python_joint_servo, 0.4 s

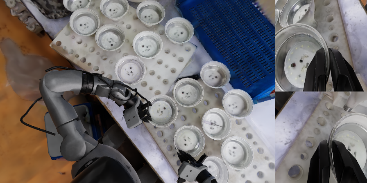R joints -38 -79 57 -9 30 -26 47, 220 -97 85, 1 81 -58, 88 27 39, 7. L joints 79 119 63 -30 -36 -17 -27, 207 69 123, 15 -77 -62, -86 21 -47, 6. Camera 132 43 849, 15 18 -97, 77 -64 0
right.servo_j([-0.661, -1.387, 0.992, -0.154, 0.530, -0.462, 0.813])
right.gripper.move(0.007)
left.servo_j([1.379, 2.070, 1.094, -0.516, -0.626, -0.293, -0.476])
left.gripper.move(0.006)

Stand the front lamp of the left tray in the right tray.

right.servo_j([-0.664, -1.379, 0.998, -0.155, 0.524, -0.450, 0.819])
right.gripper.move(0.000)
left.servo_j([1.415, 2.106, 1.079, -0.465, -0.578, -0.344, -0.423])
left.gripper.move(0.000)
